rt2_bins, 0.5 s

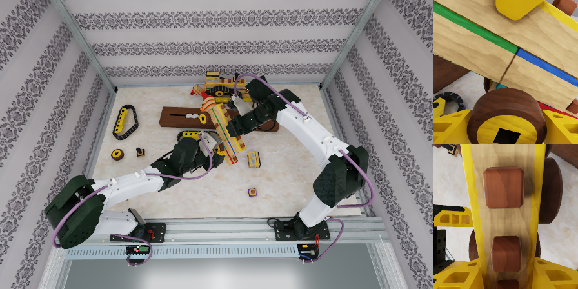R 317 -52 207, 9 60 -79, 59 -67 -45, 31. L 274 4 152, 58 -69 -43, -76 -65 1, 51. Camera -102 2 848, 49 1 -87, -1 -100 -1

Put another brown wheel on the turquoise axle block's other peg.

0 113 141 141 149 138 140 255 131 125 120 132 130 128 225
